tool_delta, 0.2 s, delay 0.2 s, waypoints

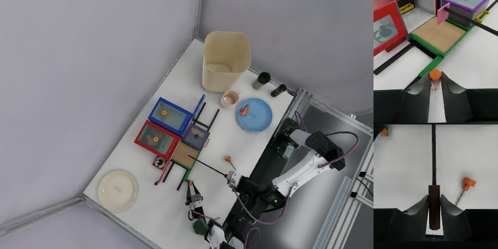R 208 884 -104, -66 66 37, 47 -1 88, 18. L 18 924 -136, -24 15 96, 97 0 24, 16. Camera 986, 0 98 18, 100 0 0

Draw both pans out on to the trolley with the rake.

R499495501503499501482 L498501499501499500493
